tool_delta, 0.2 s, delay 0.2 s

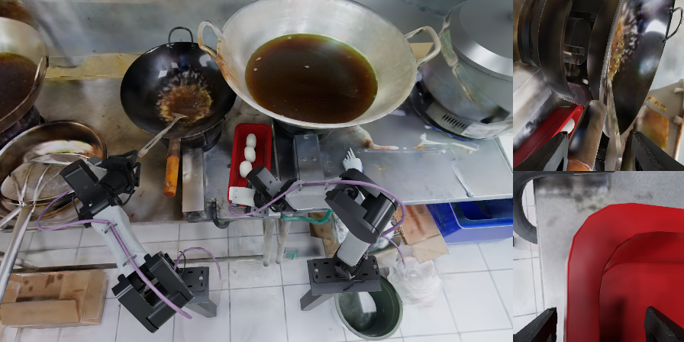R -35 941 411, -51 82 25, 5 -26 96, 52. L -345 736 454, 21 39 90, 3 -92 39, 37. Camera 991, 0 87 49, 100 0 0

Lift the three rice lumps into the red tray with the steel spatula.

R498498447501500500501 L496516438498495505501
